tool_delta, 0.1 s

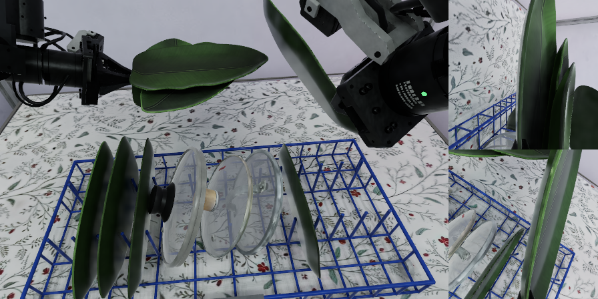R 127 199 255, -24 73 64, 78 -25 57, 2. L -178 280 454, 85 39 35, 40 -92 4, 2. Camera 486, -3 73 69, 100 3 0

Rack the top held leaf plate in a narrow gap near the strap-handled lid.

R474497482513503528498 L500500500500500500498
